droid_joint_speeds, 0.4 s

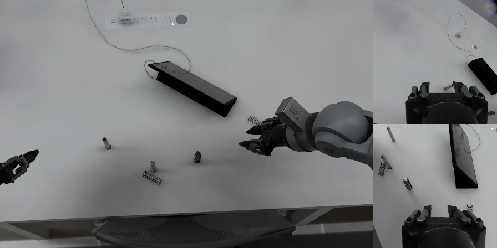R joints 11 30 -81 108 69 -30 -3, 444 -142 81, 31 45 -84, 81 -58 -1, 35. L joints 69 35 20 -130 -138 -12 8, 377 345 213, 66 -25 -71, 17 -87 47, 52. Camera 93 25 1002, 40 -2 -92, -6 -100 0

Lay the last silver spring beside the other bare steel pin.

[0.11, -0.07, -0.06, -0.37, -0.18, 0.05, -0.46, 0.65, 0.00, 0.00, 0.00, 0.00, 0.00, 0.00, 0.00, 0.47]
